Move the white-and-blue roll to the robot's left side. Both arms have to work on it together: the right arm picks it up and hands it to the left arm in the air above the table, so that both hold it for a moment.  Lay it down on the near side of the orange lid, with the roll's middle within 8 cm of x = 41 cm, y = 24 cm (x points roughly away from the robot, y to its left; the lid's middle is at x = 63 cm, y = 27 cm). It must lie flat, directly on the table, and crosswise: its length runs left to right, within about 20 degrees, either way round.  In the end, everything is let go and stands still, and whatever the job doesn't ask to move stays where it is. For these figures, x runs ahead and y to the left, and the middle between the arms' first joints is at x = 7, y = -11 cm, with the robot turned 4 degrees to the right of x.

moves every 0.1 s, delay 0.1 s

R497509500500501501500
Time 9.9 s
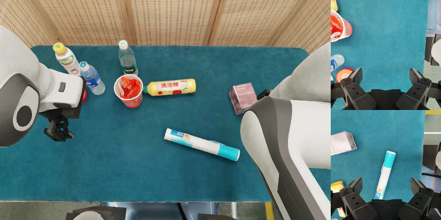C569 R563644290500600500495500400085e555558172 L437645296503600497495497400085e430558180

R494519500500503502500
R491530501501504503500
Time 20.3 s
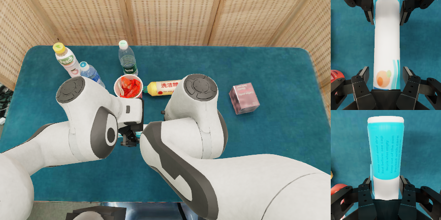C569 R503680298482598500499500400044e553550210 L479681299531595500500500400056e431550210

L500499500500500500460
L500499500500500500460
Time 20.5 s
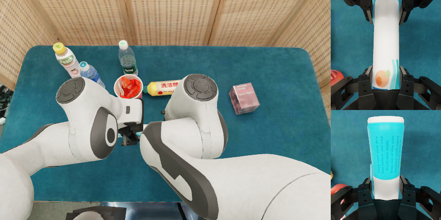C569 R503680298482598500499500400044e553550210 L479681298531595500500500400044e431550210

L500499500500500500460
L500499500500500500460
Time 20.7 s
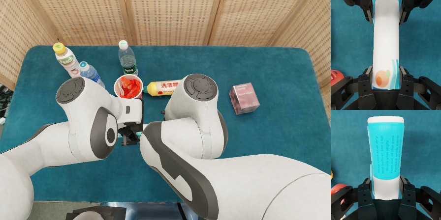C569 R503680298482598500499500400044e553550210 L479681298531595500500500400044e431550210

hold
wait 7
R500501500500500500540
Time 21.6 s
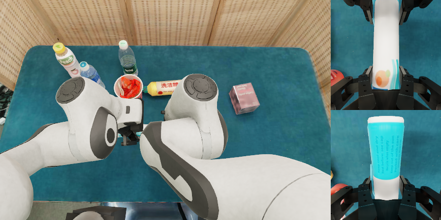C569 R503679298482598500499500400044e553550210 L479681298531595500500500400044e431550210

R500500500500500500540
R500500500500500500540
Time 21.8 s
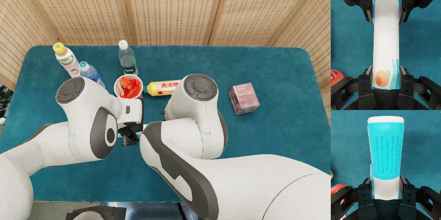C569 R503680298482598500499500400048e553550210 L479681298531595500500500400044e431550210

R500498501500500500534
R505490501500500500525 L490502500
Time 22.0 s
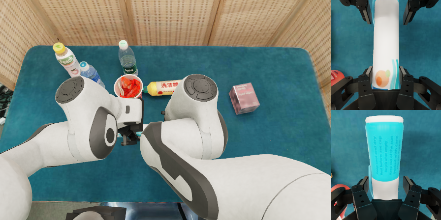C569 R503680298483598500499500400064e553550210 L479680298531595500500500400044e431550210

R511483501500500500516 L481502500
R522475500500500500508 L470500499
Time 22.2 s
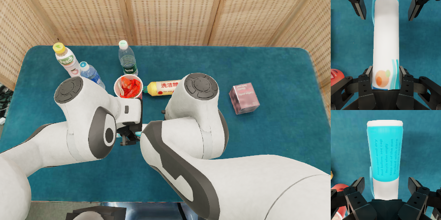C569 R504678298482598500499500400081e554550209 L477681298531595500501500400044e430550209

R527475499 L466498498
R529477499 L465499498
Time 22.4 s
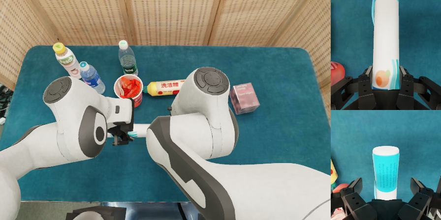C569 R509673298482598500499500400085e556550204 L470680298531595500501500400044e429551207

R529480499 L465500498
R529483499 L465500498
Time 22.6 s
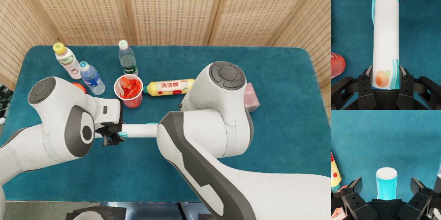C569 R514668298482598500499500400085e558551198 L463680298531595500501500400044e428551205

R530484499 L464500498
R519489499 L477500499
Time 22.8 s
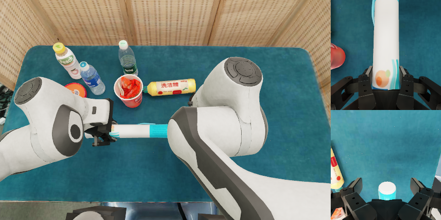C569 R521665298482598500499499400085e559551195 L455680298531595500501500400044e427551203

R515492499 L478501499
R516494499 L474501499
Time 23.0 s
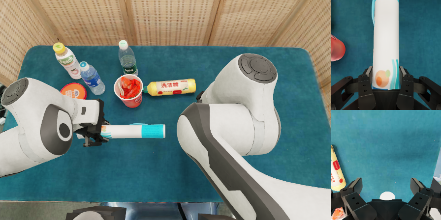C569 R524663298482598500499499400085e560552192 L450680298531595500501500400044e427552202

R523491499 L461502499
R515493499 L475501499
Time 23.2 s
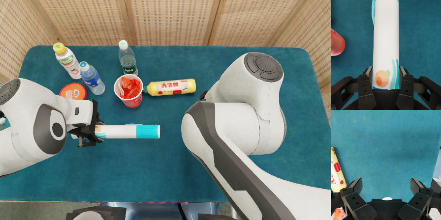C569 R528661298482598500499499400085e561552191 L444681297531595500501500400044e427552202

R507496499 L479501500
R505498500 L474503500
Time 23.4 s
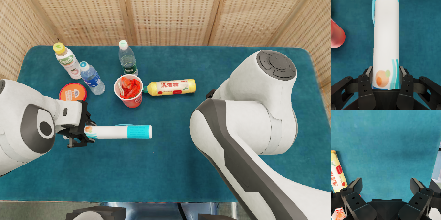C569 R531660298482598500499499400085e561552189 L439681297531595500501500400044e426552202

R509497500 L461504499
R507497500 L475503499
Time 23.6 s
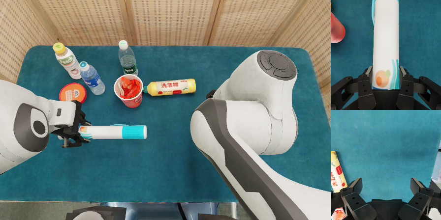C569 R532660298482598500499499400085e561552189 L432682297531595501501500400044e426552202

R503498499 L480504500
L474506500
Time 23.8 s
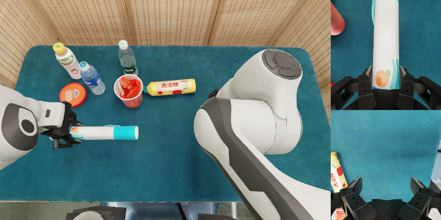C569 R533660298482598500499499400085e561552189 L427682297531595500501500400044e426551204

L461509500
L475505500
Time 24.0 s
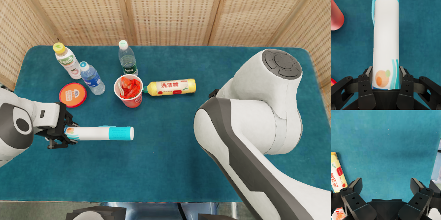C569 R533660298482598500499499400085e561552189 L421684296531595500501500400044e426551206

L481507500
L476511500
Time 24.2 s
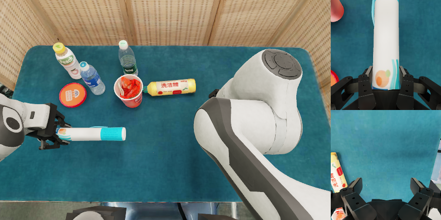C569 R533659298482598500499499400085e561552189 L416685296531595500501500400044e425551209

L463515499
L477510500
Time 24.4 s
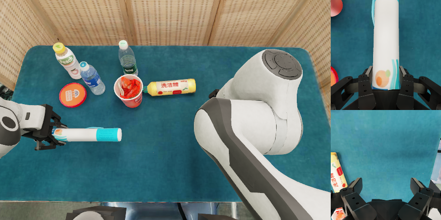C569 R533659298482598500499500400085e561552188 L409687296531595500501500400044e424551212

L484513502
L482520501
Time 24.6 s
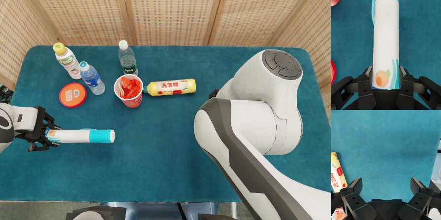C569 R533659298482598500499500400085e561552188 L405689296531595500501500400044e423551217

L471528500
L483517502
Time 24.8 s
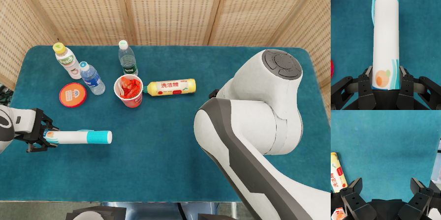C569 R533659298482598500499500400085e561552188 L400694295531595500501500400044e423551222

L493516503
L496521502
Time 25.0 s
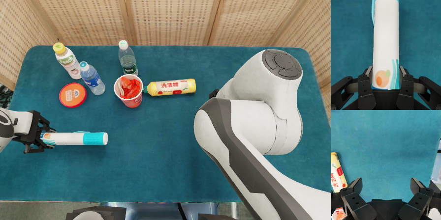C569 R533659298482598500499500400085e561552188 L397697296531595500500500400044e422552229

L491527499
L492522502
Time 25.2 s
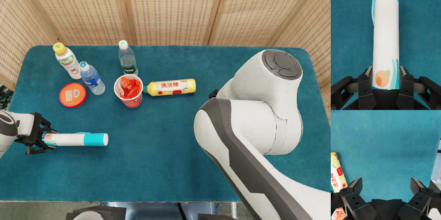C569 R533659298482598500499500400085e561552188 L396702295531595500501500400044e422553234

L496513503
L498508501
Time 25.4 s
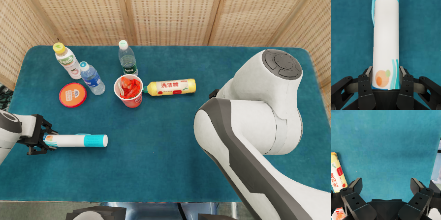C569 R533659298482598500499500400085e561552188 L394706296531595500500500400044e422555240

L499508500
L500508501
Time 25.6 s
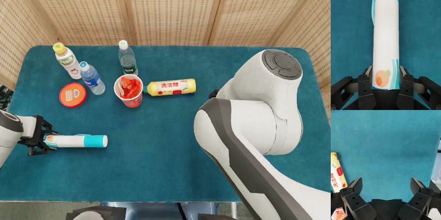C569 R533659298482598500499500400085e561552188 L394707295531595500500500400044e422555242

L499510500
L499510500
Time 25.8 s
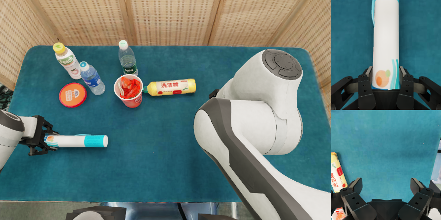C569 R533659298482598500499500400085e561552188 L394709296531595500500500400044e422556244

L499508501
L499508501
